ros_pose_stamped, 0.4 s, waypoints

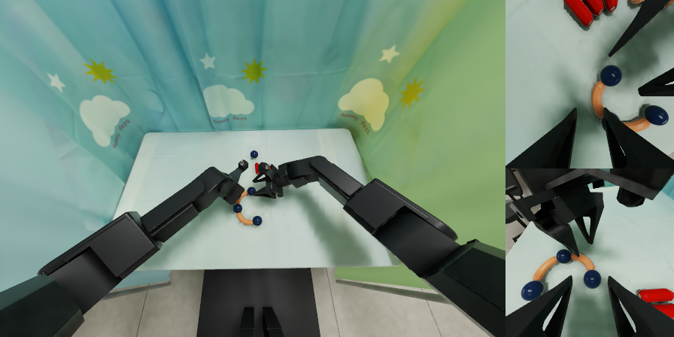R 471 15 56, -5 82 -57, 100 1 -8, 52. L 453 92 44, 17 -21 -96, -63 -77 6, 39. Base. Camera 219 25 629, 50 0 -87, 0 -100 0
right_pose: {position: {x: 0.4712, y: 0.0151, z: 0.0558}, orientation: {x: -0.638, y: -0.616, z: -0.299, w: 0.352}}
right_gripper: {position: 0.0524}
left_pose: {position: {x: 0.4530, y: 0.0921, z: 0.0443}, orientation: {x: 0.935, y: -0.329, z: 0.116, w: 0.071}}
left_gripper: {position: 0.0387}
base: {forward: 0.0000, left: 0.0000, turn_left: 0.000}

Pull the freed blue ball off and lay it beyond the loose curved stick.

right_pose: {position: {x: 0.4840, y: 0.0221, z: 0.0458}, orientation: {x: -0.618, y: -0.641, z: -0.277, w: 0.361}}
right_gripper: {position: 0.0539}
left_pose: {position: {x: 0.4342, y: 0.0751, z: 0.0235}, orientation: {x: 0.961, y: -0.266, z: 0.049, w: 0.062}}
left_gripper: {position: 0.0383}
base: {forward: 0.0000, left: 0.0000, turn_left: -0.001}
